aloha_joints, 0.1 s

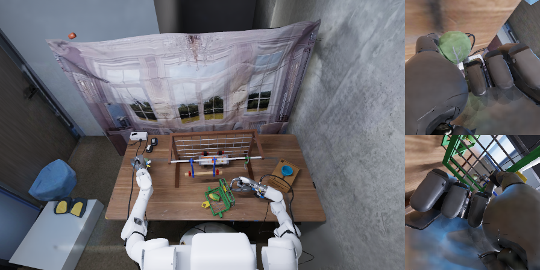R joints -36 -34 -38 -41 39 67 59, 446 -120 144, -36 88 -31, -92 -38 -2, 8, tips -44 -158 227, -45 -173 229, -17 -147 130, 6 -146 128, 25 -145 122. L joints 35 40 25 -73 45 31 -7, 681 510 90, 20 22 -95, 64 71 30, 52, tips -84 136 220, -86 200 220, -37 148 124, -17 150 124, 3 154 118. Camera -89 39 1346, 63 2 -77, 0 -100 -3
[0.605, 0.706, 0.435, -1.268, 0.789, 0.546, -0.114, 0.55, -0.084, 0.136, 0.220, -0.086, 0.200, 0.220, -0.037, 0.148, 0.124, -0.017, 0.150, 0.124, 0.003, 0.154, 0.118, -0.621, -0.591, -0.665, -0.722, 0.689, 1.166, 1.026, 0.09, -0.044, -0.158, 0.227, -0.045, -0.173, 0.229, -0.017, -0.147, 0.130, 0.006, -0.146, 0.128, 0.025, -0.145, 0.122]

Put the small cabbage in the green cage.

[0.690, 0.756, 0.411, -1.402, 0.783, 0.572, -0.158, 0.07, -0.084, 0.136, 0.220, -0.086, 0.200, 0.220, -0.037, 0.148, 0.124, -0.017, 0.150, 0.124, 0.003, 0.154, 0.118, -0.621, -0.591, -0.665, -0.722, 0.689, 1.166, 1.026, 0.00, -0.044, -0.157, 0.227, -0.045, -0.173, 0.228, -0.017, -0.147, 0.130, 0.006, -0.146, 0.128, 0.025, -0.145, 0.122]
